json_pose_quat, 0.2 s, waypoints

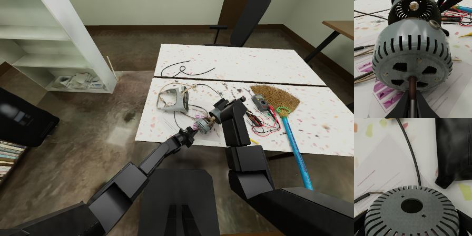R 570 -243 92, 44 -4 -90, -71 -63 -32, 90. L 464 -84 44, 57 -79 -23, -81 -59 0, 8. Base. Camera 216 29 620, 51 0 -86, 1 -100 1
{"right": {"position": [0.570, -0.243, 0.092], "rotation": [0.082, -0.877, 0.424, -0.211], "gripper": 0.090}, "left": {"position": [0.464, -0.084, 0.044], "rotation": [0.282, 0.697, -0.357, 0.554], "gripper": 0.008}, "base": [0.000, 0.000, 0.000]}

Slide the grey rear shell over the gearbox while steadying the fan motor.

{"right": {"position": [0.555, -0.220, 0.085], "rotation": [0.091, -0.877, 0.424, -0.209], "gripper": 0.079}, "left": {"position": [0.464, -0.081, 0.039], "rotation": [0.278, 0.702, -0.359, 0.549], "gripper": 0.000}, "base": [0.000, 0.000, -0.001]}
